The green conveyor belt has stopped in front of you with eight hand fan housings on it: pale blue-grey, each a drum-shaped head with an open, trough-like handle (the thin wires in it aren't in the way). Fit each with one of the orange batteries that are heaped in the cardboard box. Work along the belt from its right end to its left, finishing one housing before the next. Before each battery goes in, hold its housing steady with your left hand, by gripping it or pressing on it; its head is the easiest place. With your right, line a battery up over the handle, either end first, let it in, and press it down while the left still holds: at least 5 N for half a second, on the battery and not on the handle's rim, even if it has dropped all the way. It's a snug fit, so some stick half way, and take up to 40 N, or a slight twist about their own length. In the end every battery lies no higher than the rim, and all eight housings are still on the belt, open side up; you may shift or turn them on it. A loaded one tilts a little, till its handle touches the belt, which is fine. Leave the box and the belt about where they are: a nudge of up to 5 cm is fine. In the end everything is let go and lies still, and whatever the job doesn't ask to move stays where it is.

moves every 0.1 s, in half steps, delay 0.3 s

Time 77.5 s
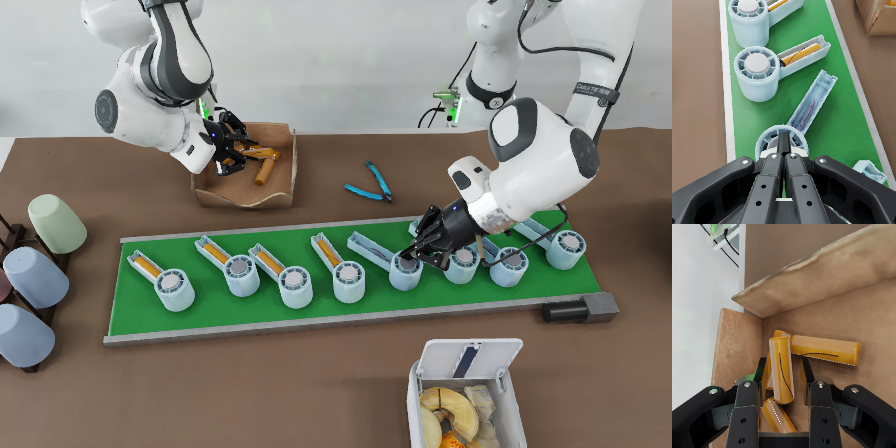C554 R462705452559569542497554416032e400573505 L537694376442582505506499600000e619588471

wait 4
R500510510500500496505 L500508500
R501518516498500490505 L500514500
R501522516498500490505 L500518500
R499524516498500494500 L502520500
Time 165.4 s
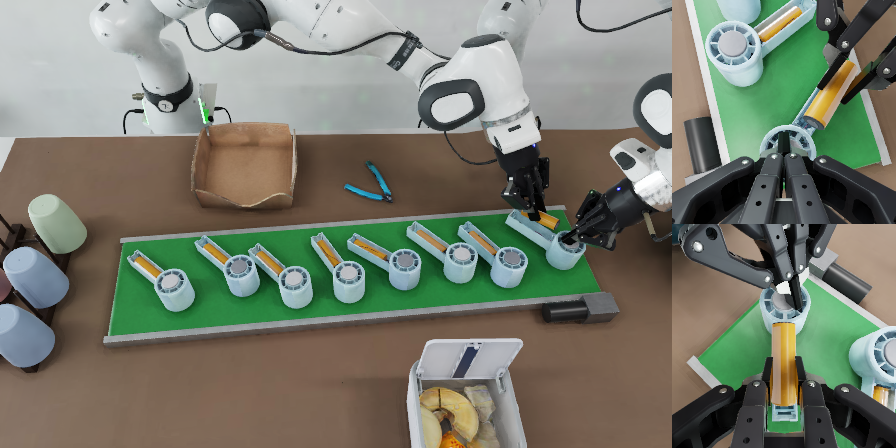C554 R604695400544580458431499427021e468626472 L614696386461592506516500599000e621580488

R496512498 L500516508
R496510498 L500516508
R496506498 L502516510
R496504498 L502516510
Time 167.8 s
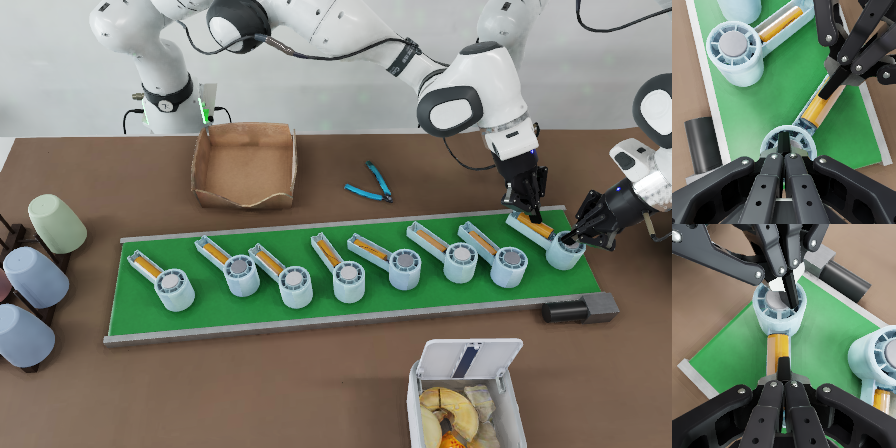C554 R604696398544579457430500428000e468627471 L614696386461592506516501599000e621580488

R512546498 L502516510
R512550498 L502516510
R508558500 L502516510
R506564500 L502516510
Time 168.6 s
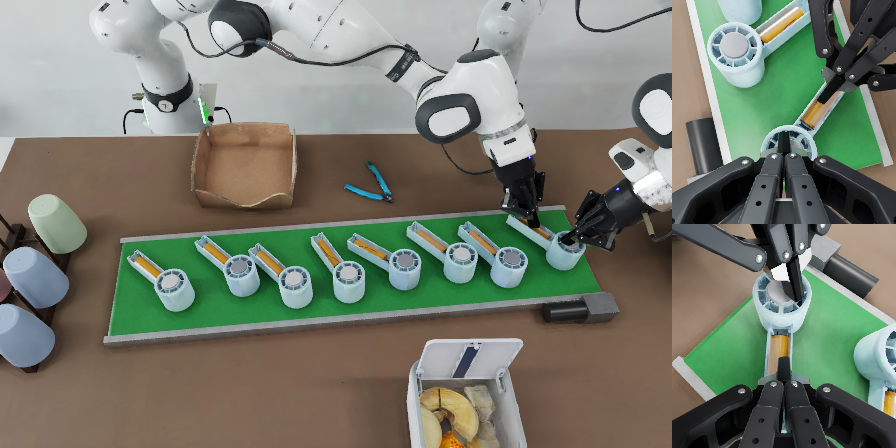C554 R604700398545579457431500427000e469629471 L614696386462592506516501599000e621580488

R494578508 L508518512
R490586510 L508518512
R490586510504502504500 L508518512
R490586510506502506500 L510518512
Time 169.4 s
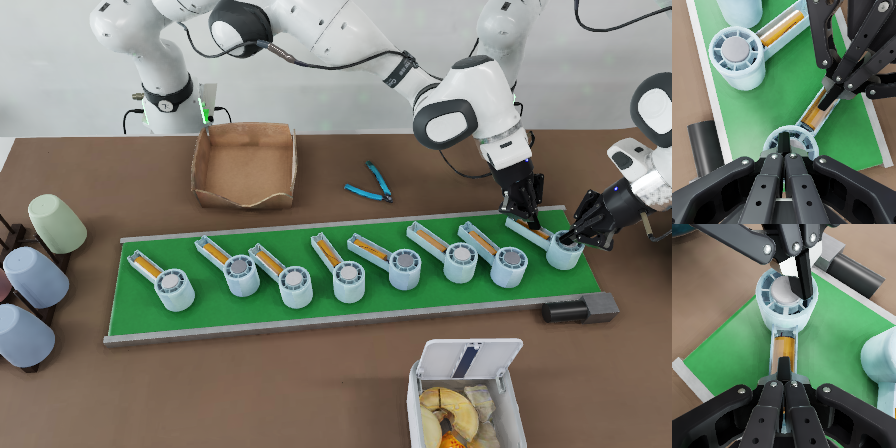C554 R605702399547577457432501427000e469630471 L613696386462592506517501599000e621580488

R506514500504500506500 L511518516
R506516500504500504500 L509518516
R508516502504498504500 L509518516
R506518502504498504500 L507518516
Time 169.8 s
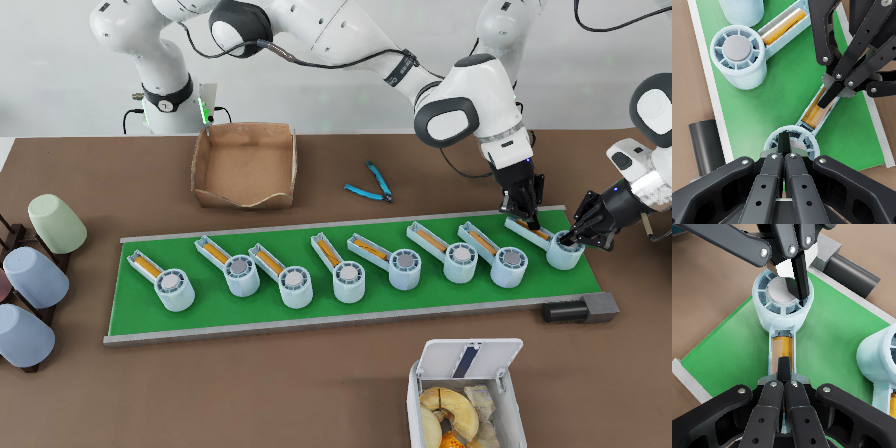C554 R604701398546577456431500428000e469630471 L613696385462592505516501599000e621580488

R506516502 L507518516
R506516502 L507518516
R506516500 L507518516
R506516500 L507518516
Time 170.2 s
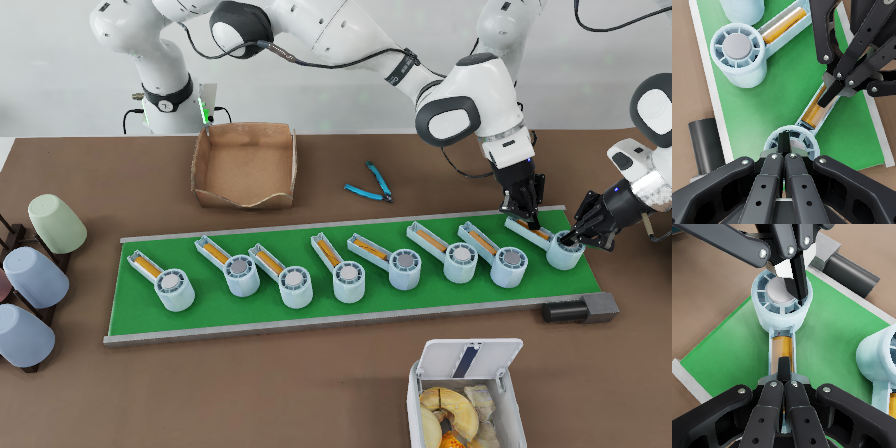C554 R604701398545578456430500428000e469630471 L613696385462592505516501599000e621580488

R506516500 L507518516
R506516500 L507518516
R506516500 L507518516
R506494500 L507518516
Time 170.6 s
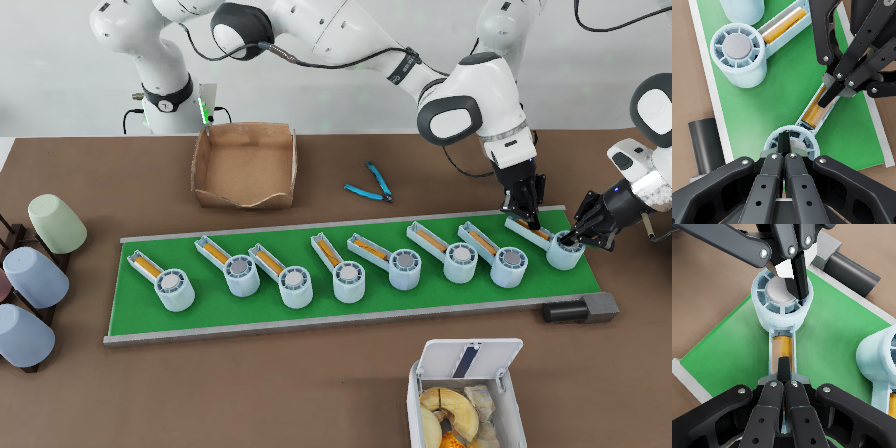C554 R605701398544579457431499428000e470631471 L613696385462592505516501599000e621580488

R506470500 L507518516
R502426504 L507496516
R498382506504498500500 L507474516
R467354521510498506540 L508430514502500492540
R435342536516498513540 L512386512502500486540
R394370558521498521540 L520352505499500472540
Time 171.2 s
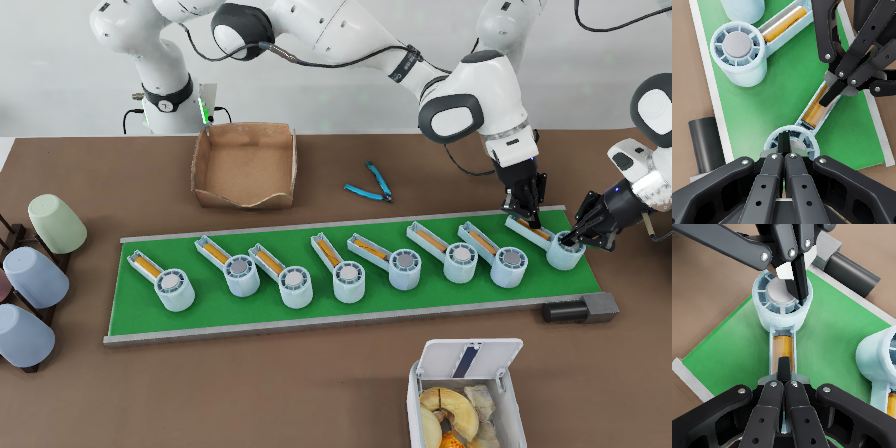C554 R605699398543580458431499428000e469630471 L614696385462592505516501599000e620579488

R361406577525498525540 L526332499495498462540
R337442593527498529540 L528346497495498458540
R325460598527498531540 L526366499497500462540
R323468594525498531537 L522398501499500472536
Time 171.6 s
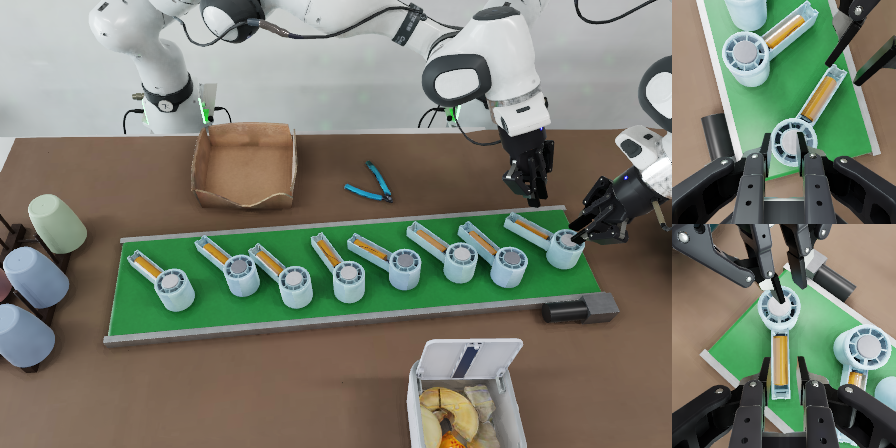C554 R599682402538585464430501428032e465619472 L615686384468595504516501599033e616578491

R329470588523498527525 L520424501501500482524
R347470575519498521512 L514452504502498490511
R364474563513498516500 L508468506504498494500
R390476548508500510500 L504476510504498496500
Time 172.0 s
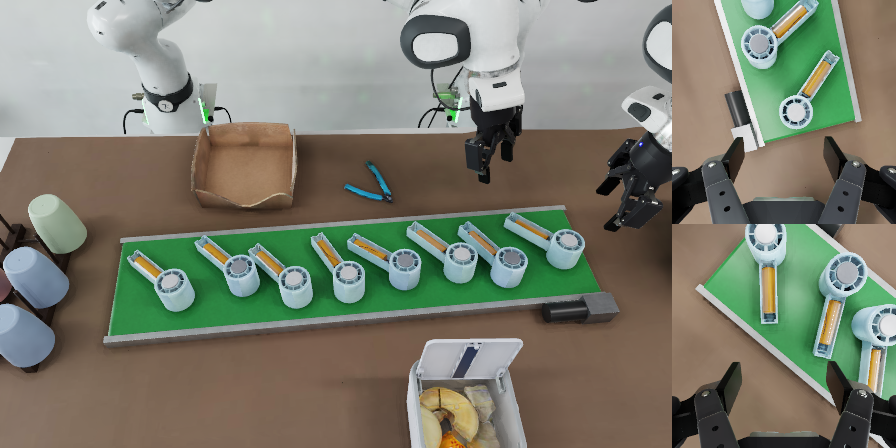C554 R579678414524595478431501428081e454602475 L619668382485599501516502599082e606575497

R409478539506500506500 L502478510
R435480526 L502478510
R451482514 L500478510
R464482505 L500480508
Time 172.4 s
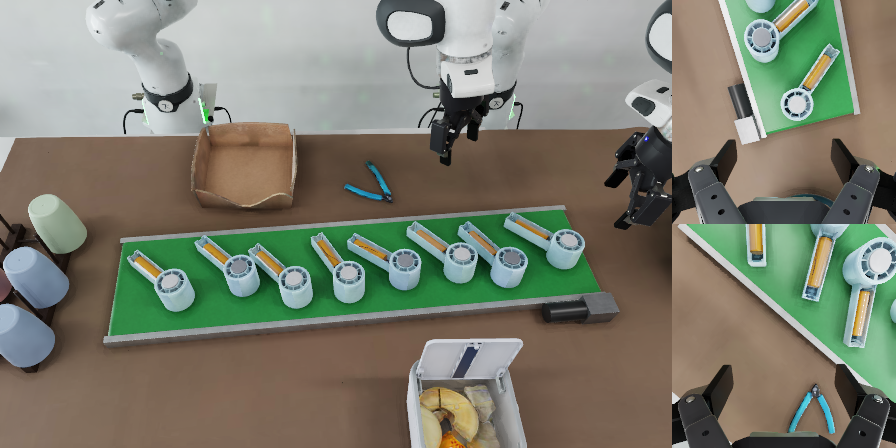C554 R563676423515598486431500427087e445593479 L620666382488599500516502599087e606575497

R472482503 L500484506
R476480501 L500492506
R476478501 L502496506
R478480501 L502500504
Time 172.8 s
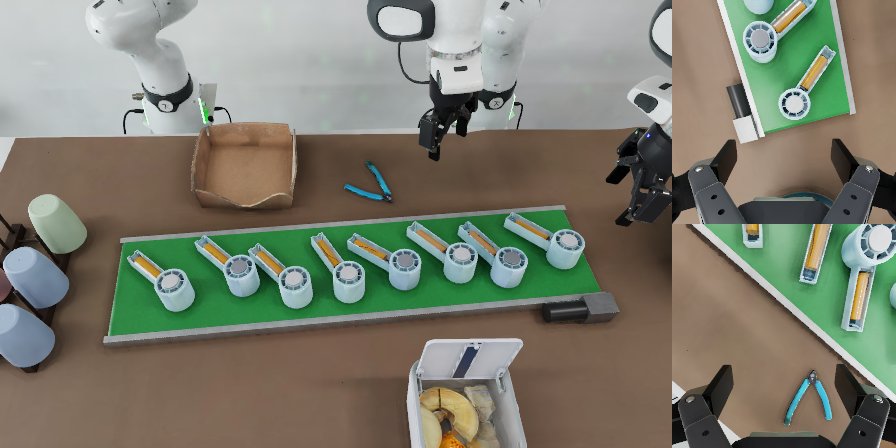C554 R559676425513598488432500427087e442590481 L620664382488599502516500599087e606575497

R482484501 L500502504
R490494502 L500504502
L500504502
R504506500 L500504502
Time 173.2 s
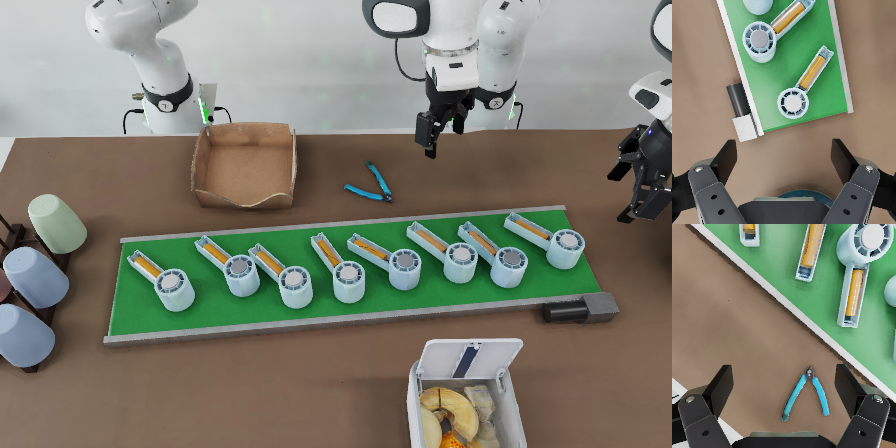C554 R557674425514598488431501427087e440588482 L620663383489599502515500599087e605575498

R508506498 L500504502
R508502496 L500504502
R508500496 L500504502
R508500496
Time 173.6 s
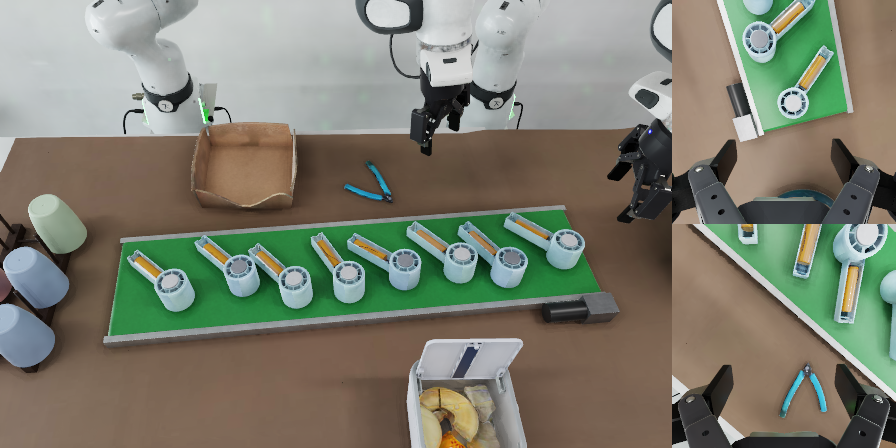C554 R555673426514598487431500427087e438587483 L620663383489599502515500599087e605575498

R508500496
R508500496
R508500496
R508500496
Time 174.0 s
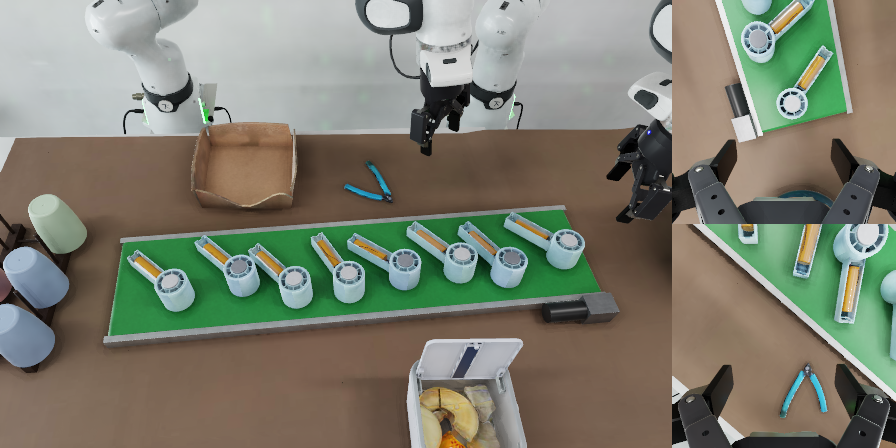C554 R555673426514598487431500427087e438587483 L620663383489599502515500599087e605575498

R508502496
R506502496
R504502498
hold
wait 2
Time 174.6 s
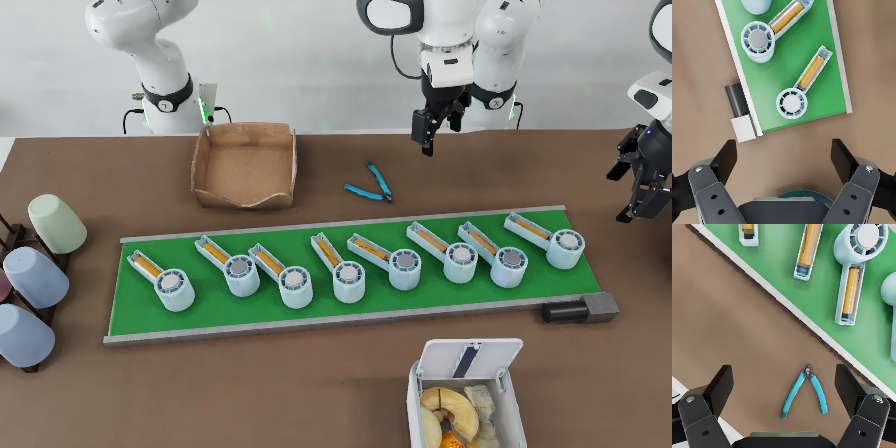C554 R556673425515598487431501427087e439587483 L620663383489599502515500599087e605575498

hold
hold
hold
hold
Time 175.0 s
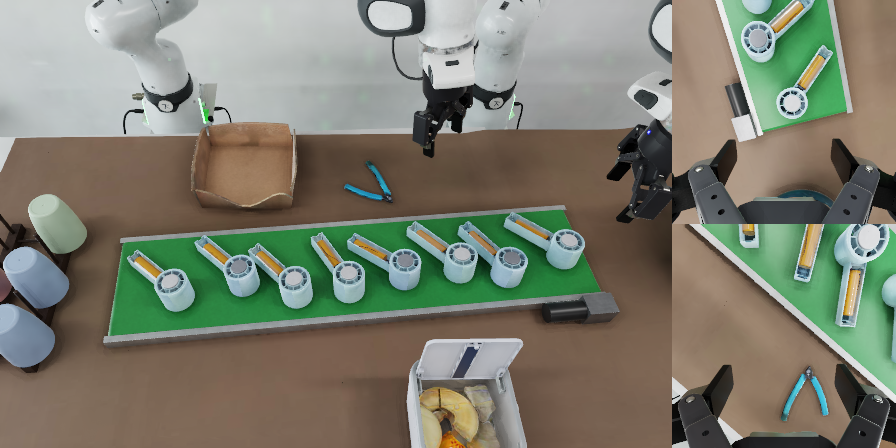C554 R557674425515598487431501428087e439588482 L621663383489599502515500599087e605575498

done
